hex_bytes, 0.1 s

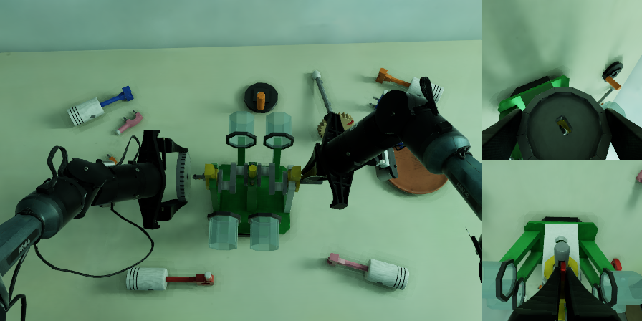R 114 713 322, -47 88 1, -2 -1 -100, 4. L -120 737 330, 52 75 41, 2 -50 87, 88. Camera 855, -1 90 44, 100 1 0

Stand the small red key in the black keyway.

800800800800800800FFF800800800800800800852
